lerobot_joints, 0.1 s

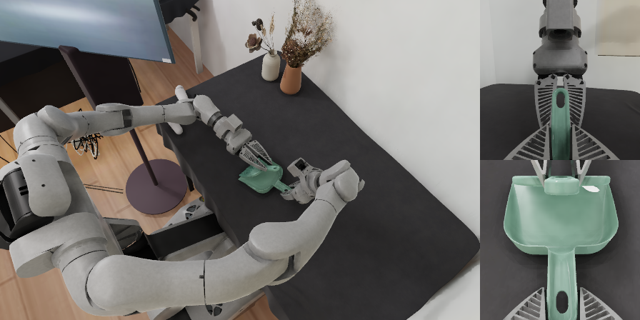R joints 4 -30 -116 -53 44 3 67, 586 -98 44, -9 45 -89, 98 21 0, 30. L joints 56 36 39 -63 -41 -14 -65, 563 5 106, 21 -97 -12, -98 -21 0, 19. Camera 150 -450 1113, 29 44 -85, 83 -55 0
{"right_j1.pos": 4.4, "right_j2.pos": -29.9, "right_j3.pos": -115.7, "right_j4.pos": -52.5, "right_j5.pos": 43.6, "right_j6.pos": 3.1, "right_j7.pos": 67.3, "right_grip.pos": 25, "left_j1.pos": 56.4, "left_j2.pos": 36.4, "left_j3.pos": 38.9, "left_j4.pos": -63.1, "left_j5.pos": -40.5, "left_j6.pos": -13.8, "left_j7.pos": -64.9, "left_grip.pos": 16}

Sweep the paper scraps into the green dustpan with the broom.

{"right_j1.pos": 5.7, "right_j2.pos": -29.3, "right_j3.pos": -116.1, "right_j4.pos": -56.3, "right_j5.pos": 43.7, "right_j6.pos": -0.7, "right_j7.pos": 65.6, "right_grip.pos": 0, "left_j1.pos": 56.3, "left_j2.pos": 36.2, "left_j3.pos": 39.0, "left_j4.pos": -62.7, "left_j5.pos": -40.5, "left_j6.pos": -14.1, "left_j7.pos": -65.1, "left_grip.pos": 0}
